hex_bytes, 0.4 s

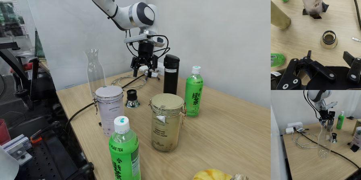R 16 275 686, -20 85 -48, -72 20 66, 88. Camera 394, -2 44 90, 100 5 0

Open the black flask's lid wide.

7CD6A15AC7F4486B67000
